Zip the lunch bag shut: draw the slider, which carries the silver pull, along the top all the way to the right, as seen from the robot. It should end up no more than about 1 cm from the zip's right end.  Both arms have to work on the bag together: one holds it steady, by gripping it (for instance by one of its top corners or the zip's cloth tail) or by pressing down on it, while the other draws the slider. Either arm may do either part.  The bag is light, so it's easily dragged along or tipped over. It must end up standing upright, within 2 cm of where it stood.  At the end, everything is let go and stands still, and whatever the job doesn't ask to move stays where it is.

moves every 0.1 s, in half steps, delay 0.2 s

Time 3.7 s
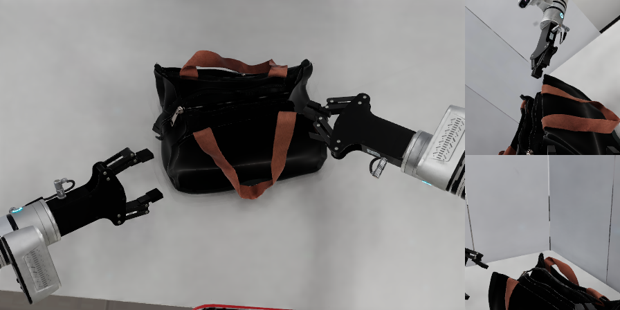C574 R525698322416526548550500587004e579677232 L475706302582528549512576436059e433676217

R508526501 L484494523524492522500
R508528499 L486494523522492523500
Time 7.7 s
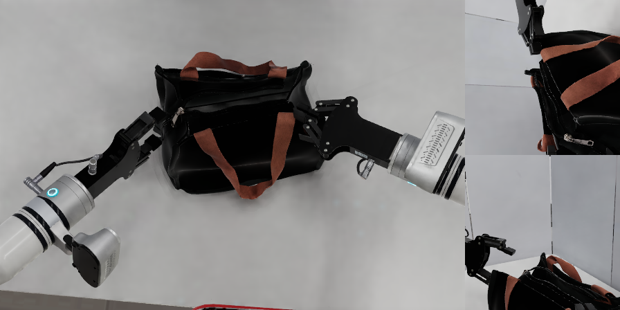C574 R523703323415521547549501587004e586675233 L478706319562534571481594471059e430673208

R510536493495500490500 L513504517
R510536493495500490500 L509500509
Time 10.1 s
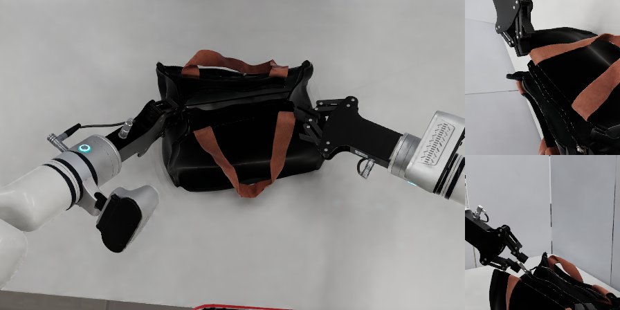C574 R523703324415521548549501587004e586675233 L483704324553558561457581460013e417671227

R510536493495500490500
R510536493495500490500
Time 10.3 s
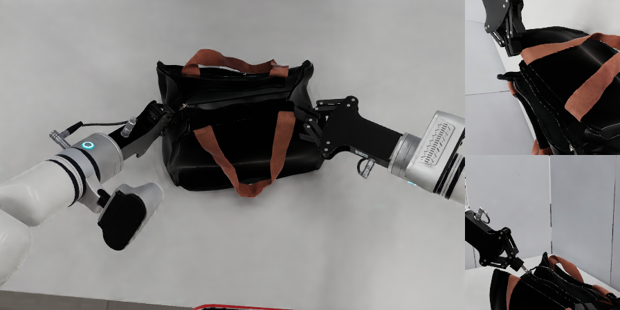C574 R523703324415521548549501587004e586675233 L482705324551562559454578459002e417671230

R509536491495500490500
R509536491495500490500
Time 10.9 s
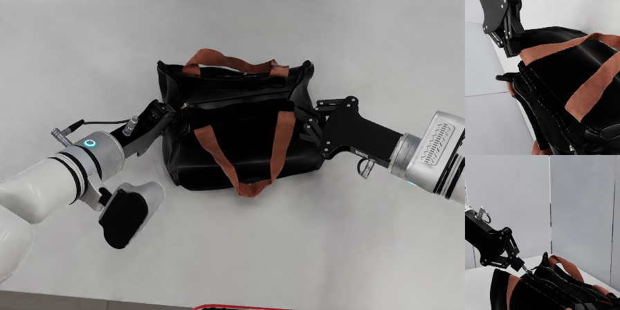C574 R523703324415521548549500587004e586675233 L483705324551562559453578459002e417671231

R508536493495500490500
R510536493495500490500
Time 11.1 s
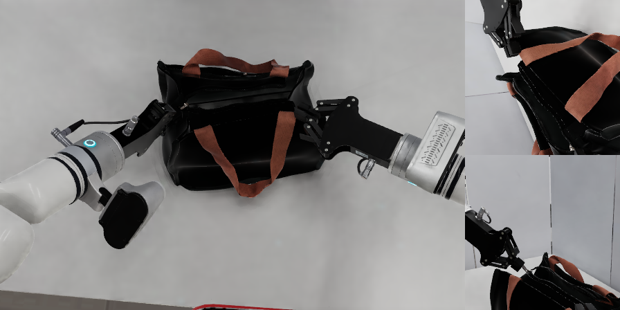C574 R523703324415521548549500587004e586675233 L482705324551562559453578459002e417671231

R510536493495500490500 L502500502491506511498
R510536493495500490500 L504498502481510521498
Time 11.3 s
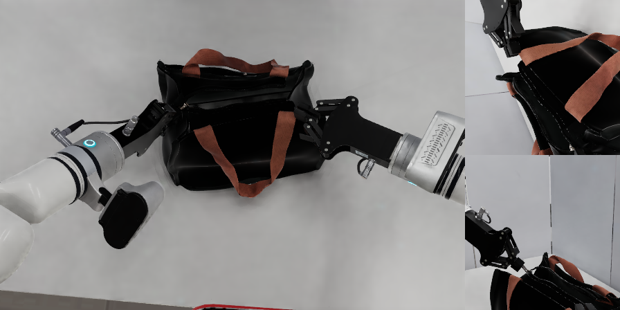C574 R523703324415521548549500587004e586675233 L482705324551562559453578459002e417671231

R510536493495500490500 L508498501480516527498
R509536491495500490500 L510498503480518527498
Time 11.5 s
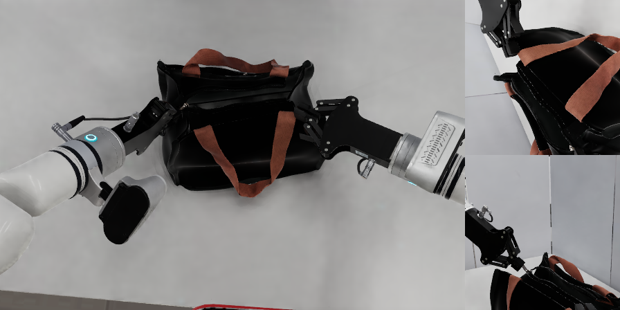C574 R523703324415521548549500587004e586675233 L483705324549567555449574455002e417670237

R509536491495500490500 L516498503480516525498
R510536493495500490500 L520498503480516525498
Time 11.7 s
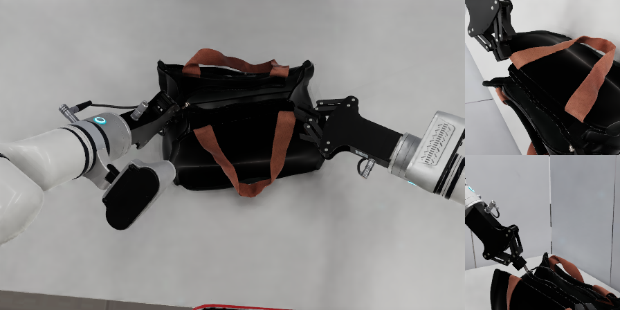C574 R523703324415521548549501587004e586675233 L484705325545577545438563453002e417665252

R508536493495500490500 L534498504480518527498
R507536491495500490500 L544498503478516528498
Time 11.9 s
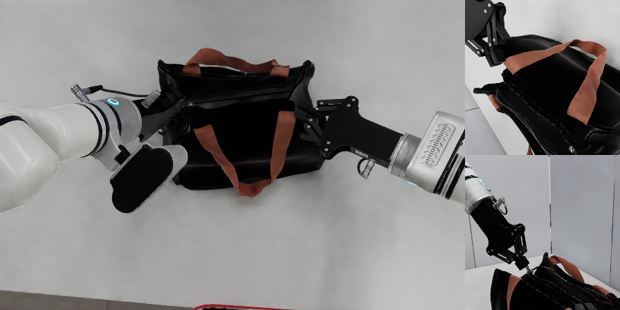C574 R523703324415521548549500587004e586675233 L485705325541582539433556452002e419661260

R507536491495500490500 L558498504487510517498
R507536491495500490500 L570498503496506506498
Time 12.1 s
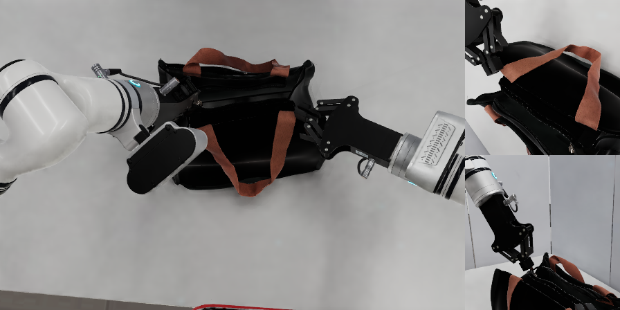C574 R524703324415521548549501587004e586675232 L489704326535589530426546451002e424656271

R507536491495498490500 L546500501
R507536491495498492500 L548500501
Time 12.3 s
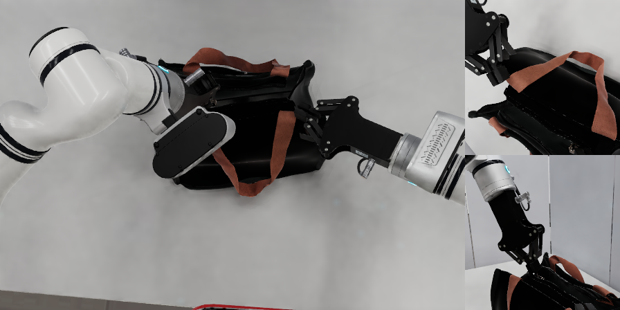C574 R524703324415521548549501587004e586675232 L495704327531591526423540451002e431652277

R507536491495500492500 L558500502
R507536491495500490500 L552500502
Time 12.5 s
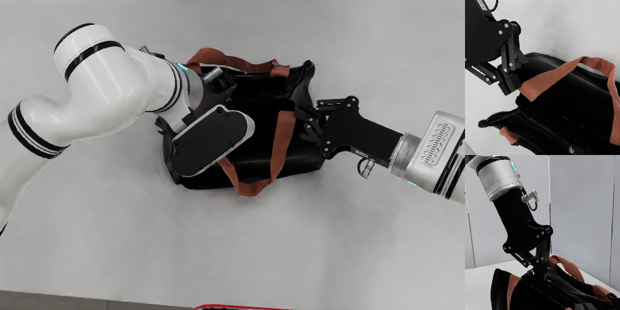C574 R524703324415521548549500587004e586675233 L500704327531591526422540452002e436651279

R507536491495500490500 L542500501
R507536491495500490500 L538500501
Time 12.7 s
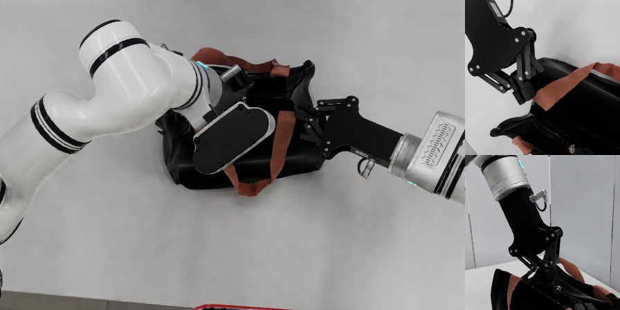C574 R524703324415521548549500587004e586675233 L505704327531591526422540452002e439650281

R507536491495500490500 L536502501
R507536491495498490500 L530502500
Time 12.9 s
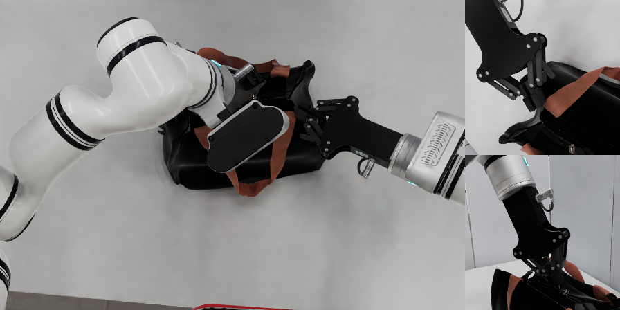C574 R524703324415521548549500587004e586675232 L509704328531591526422540452002e443650282

R507536491495498490500 L518502499
R507536491495500490500 L514502499
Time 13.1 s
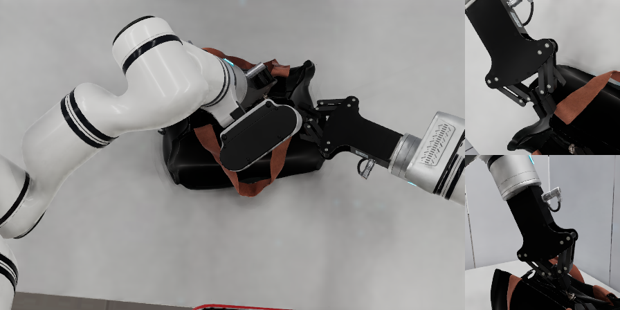C574 R524703324415521548549500587004e586675232 L512704328531591526422540452002e445649282

R507536491495500490500 L514502499
R507536491495500492500 L514502499
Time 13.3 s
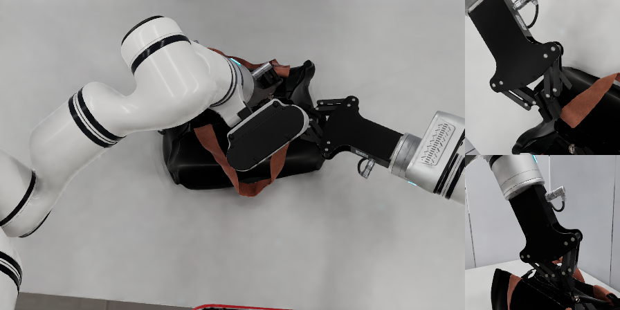C574 R524703324415521548549500587004e586675233 L513704328531591526422540452002e446649282

R507536491495500492500 L514502499
R507536491495500490500 L514502499
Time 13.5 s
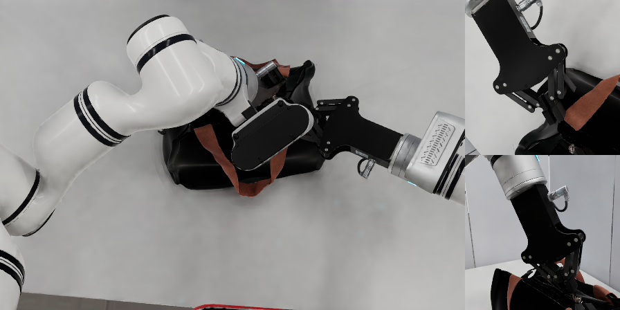C574 R524703324415521548549500587004e586675232 L515703328531591526422540452002e447648283

R507536491495500490500 L514502499
R507536491495498490500 L512502499
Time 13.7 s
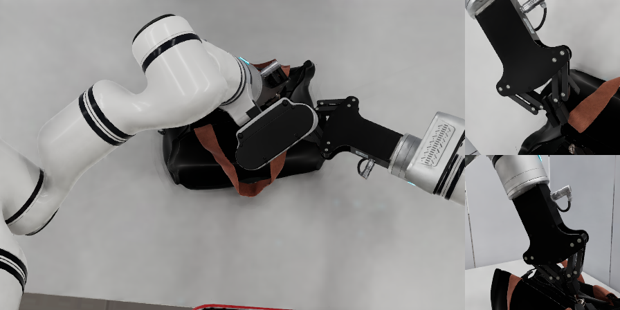C574 R524703324415521548549500587004e586675232 L516703328531591526422540452002e448648283

R507536491495498492500 L506502500
R507536491495500492500
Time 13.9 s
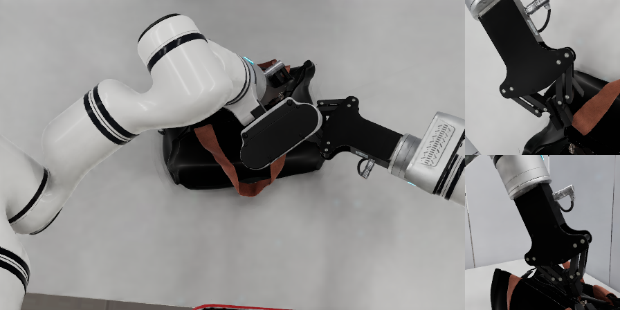C574 R524703324415521548549500587004e586675232 L517703329531591526422540452002e449648283

R507536491495500490500
R508536493495500490500
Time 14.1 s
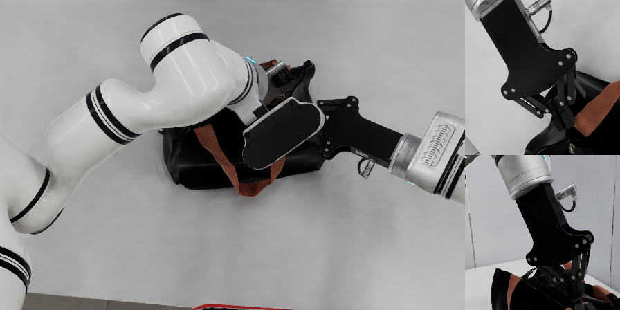C574 R524703324415521548549500587004e586675233 L517703329531591526422540452002e449648283

R508536493495500490500
R507536491495500490500
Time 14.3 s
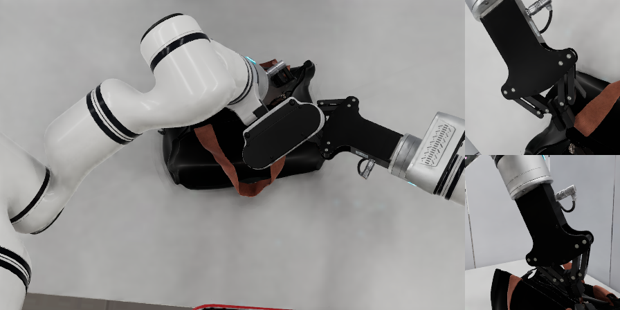C574 R524703324415521548549500587004e586675232 L517703329531591526422540452002e449648283

R507536491495500490500
R507536491495498490500
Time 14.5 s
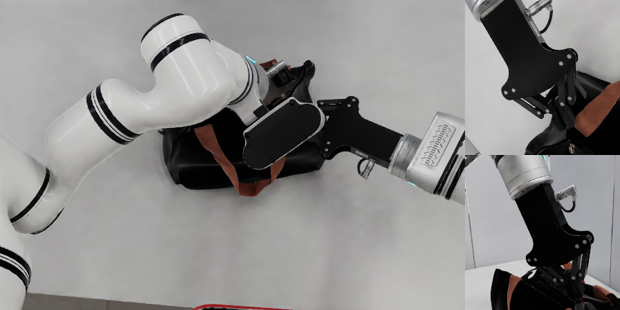C574 R524703324415521548549500587004e586675232 L517703329531591526422540452002e449648283

R507536491495498490500
R507536491495500490500
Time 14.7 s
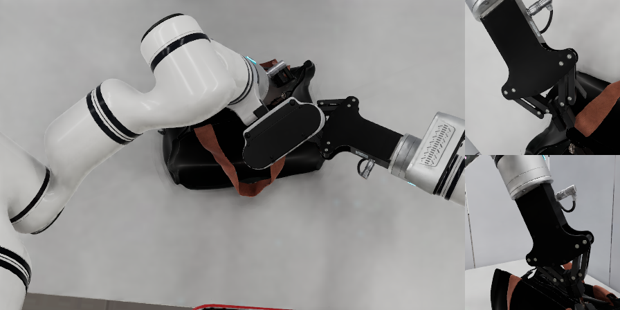C574 R524703324415521548549500587004e586675232 L517703329531591526422540452002e449648283

R507536491495500490500
R507536491495500492500
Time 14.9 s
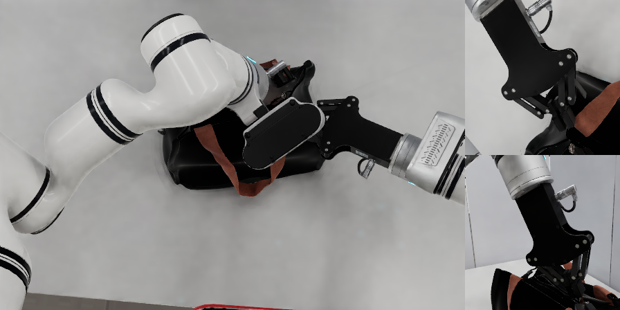C574 R524703324415521548549500587004e586675232 L517703329531591526422540452002e449648283

R507536491495500492500
R507536491495500490500
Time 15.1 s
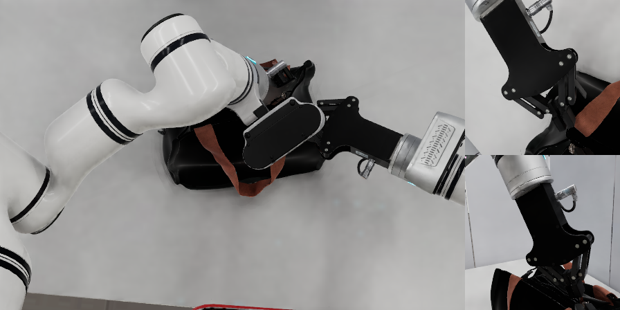C574 R524703324415521548549500587004e586675232 L517703329531591526422540452002e449648283

R507536491493500490500
R507536491493498490500
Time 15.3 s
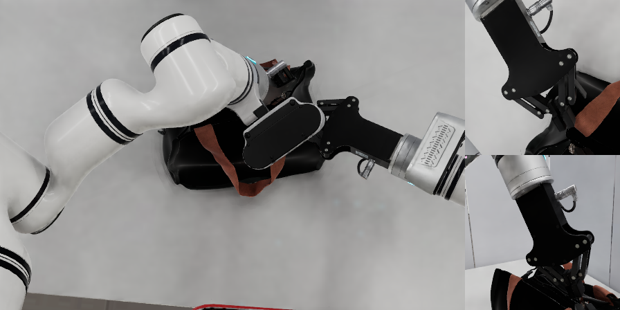C574 R524703324415521548549500587004e586675232 L517703329531591526422540452002e449648283

R507536491495498490500
R507536491495500492500
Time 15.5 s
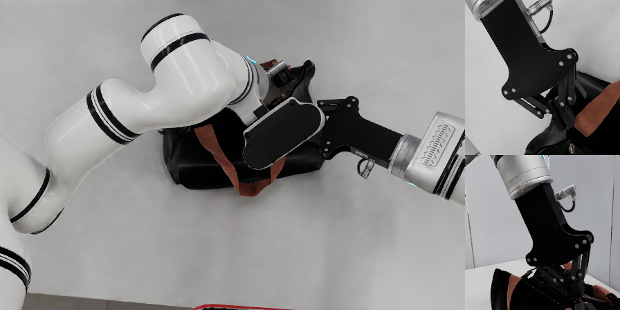C574 R524703324415521548549500587004e586675232 L517703329531591526422540452002e449648283

R507536491495500492500
R507536491495500492500 L500502498500500500514
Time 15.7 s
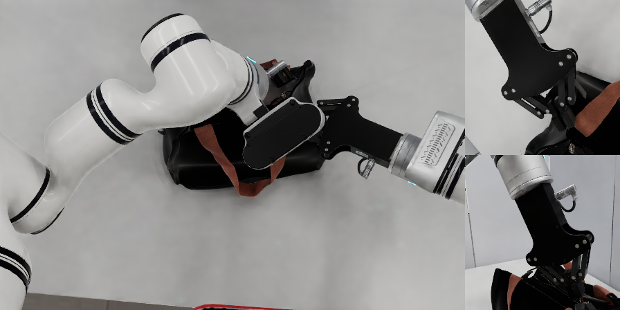C574 R524703324415521548549500587004e586675232 L517703329531591526422540452002e449648283

R507536491495500490500 L498502498500500500510
R506526494495500490500 L496496496500500500517
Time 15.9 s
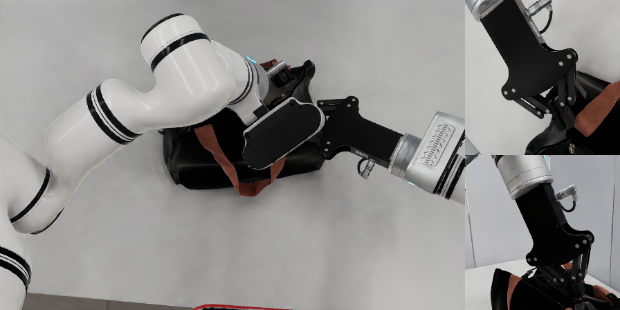C574 R524703324415521548549500587004e586675232 L517703329531591526422540453004e449648283

R504518496495500490500 L492492497500498500510
R504502498495498492500e520492499 L485474493500498500512
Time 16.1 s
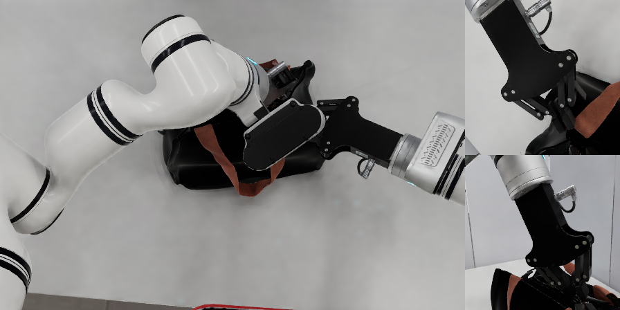C574 R524703324415522548549500587004e586675232 L517703328532591526422541453015e449648283

R502486498498498494500e526490496 L481456489500500500507
R521466488500500496514 L461444485500500500512
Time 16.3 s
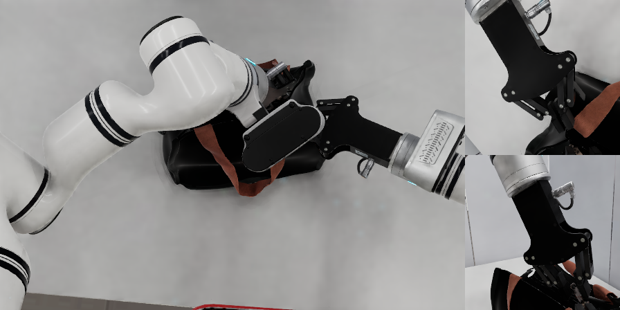C574 R523703324415524548549501587004e587675232 L517702328532591526422541453022e449647283

R539452481502500498514 L444440480500500500509
R541468479502500498526 L445462486500498502514
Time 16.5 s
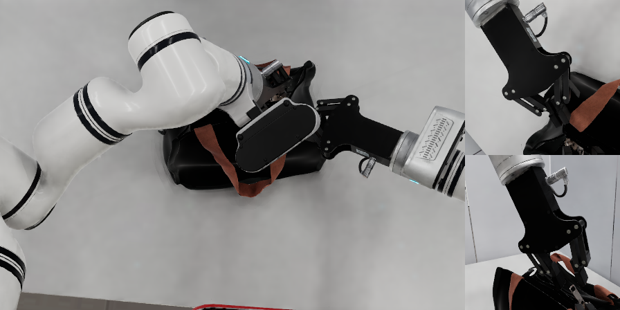C574 R524701323416526547549501587006e590674231 L515697326532591526422541453028e447646284

R529482484502500500518 L459484493500498502509
R521490486500500500511 L472492494500500502505
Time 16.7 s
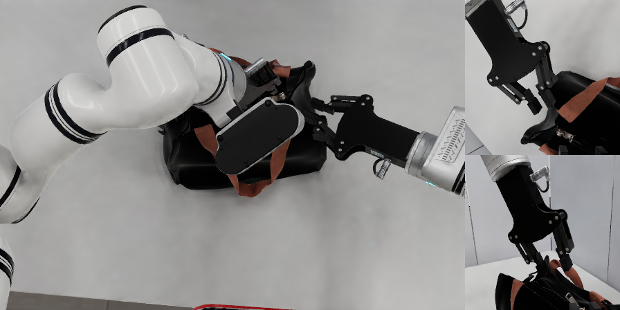C574 R528697321416526547549500587019e592673229 L510691324532591526422541453036e443644285

R517490491 L476492496
R514492493 L480492497
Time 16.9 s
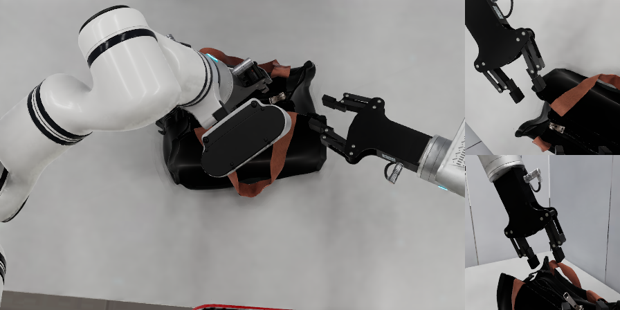C574 R531695320416526548549500587032e594673227 L506690323532591526422541453042e441644285

R510494493 L484494497
R510494493 L486496497
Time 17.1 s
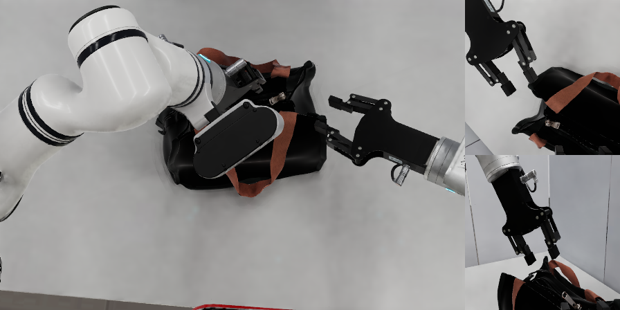C574 R533694319416526548549500587033e595672227 L504689323531591526422541453043e440644284

R510494493 L486496497
R510494493 L484496497
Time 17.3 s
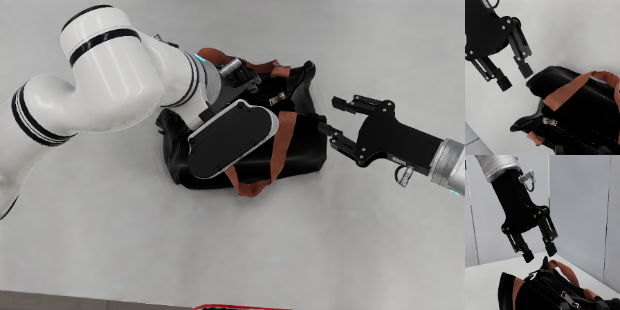C574 R533694318416526548549500587033e596672226 L503688323531591526422541453043e439644284

R508494493 L486496497
R504496498 L490498499
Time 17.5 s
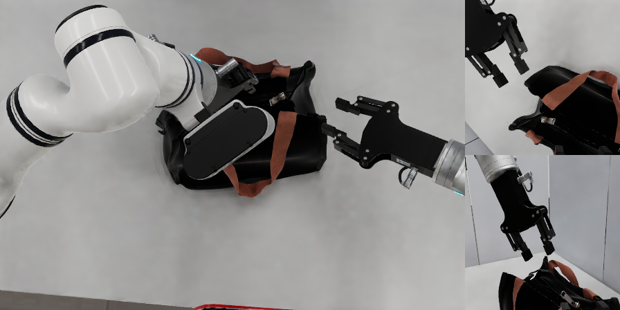C574 R534694318416526548549500587033e596672226 L502688322531591526422541453043e438644284

L494500500
hold
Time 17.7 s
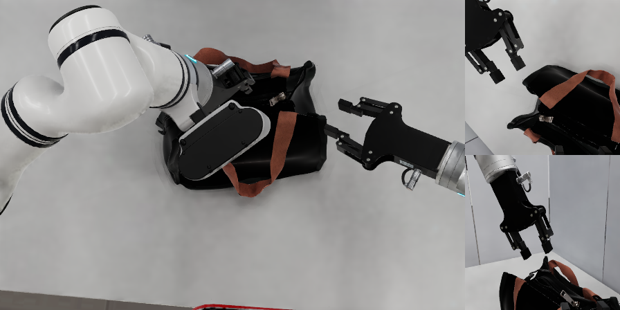C574 R535693317416526548549500587033e596672225 L501688322531591526422541453043e437644284

hold
hold
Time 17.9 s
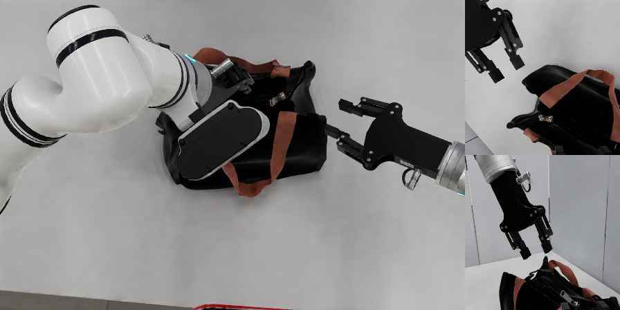C574 R535693317416526548549500587033e596672225 L501688322531591526422541453043e437644284

hold
hold
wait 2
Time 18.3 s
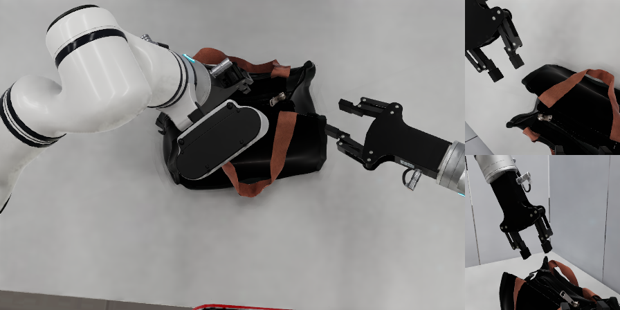C574 R535693317416526548549500587033e597672225 L501688322531591526422540453043e437644284

hold
hold
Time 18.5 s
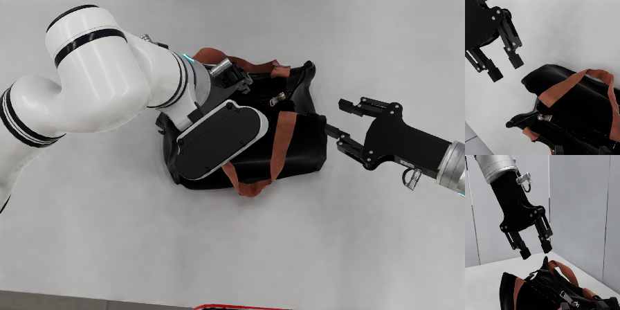C574 R535693317416526548549500587033e597672225 L501688322531591526422540453043e437644284

hold
hold
